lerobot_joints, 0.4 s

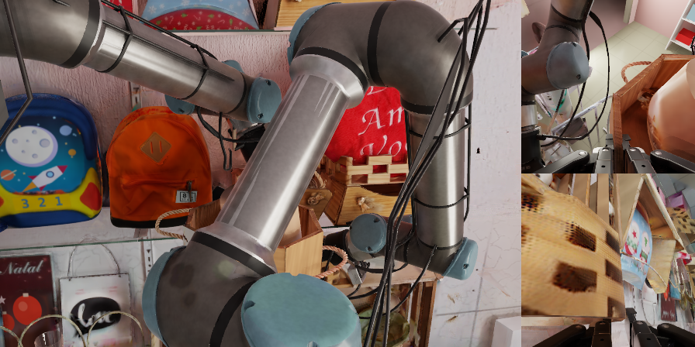R joints 41 -45 113 -135 -28 -115, 602 -362 -101, 55 72 -43, -79 61 0, 18. L joints 41 -55 76 -108 -125 -90, 437 -313 100, -47 -34 -82, -64 76 6, 10. Camera -362 -128 432, 94 -15 -30, -16 -99 0
{"right_j1.pos": 40.7, "right_j2.pos": -44.8, "right_j3.pos": 112.6, "right_j4.pos": -134.9, "right_j5.pos": -28.1, "right_j6.pos": -115.2, "right_grip.pos": 20, "left_j1.pos": 40.5, "left_j2.pos": -55.3, "left_j3.pos": 76.2, "left_j4.pos": -107.8, "left_j5.pos": -125.0, "left_j6.pos": -89.6, "left_grip.pos": 11}

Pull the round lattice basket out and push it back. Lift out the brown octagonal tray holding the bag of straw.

{"right_j1.pos": 39.9, "right_j2.pos": -45.6, "right_j3.pos": 112.6, "right_j4.pos": -132.7, "right_j5.pos": -28.4, "right_j6.pos": -116.7, "right_grip.pos": 33, "left_j1.pos": 40.5, "left_j2.pos": -55.3, "left_j3.pos": 76.2, "left_j4.pos": -107.8, "left_j5.pos": -124.9, "left_j6.pos": -89.6, "left_grip.pos": 0}
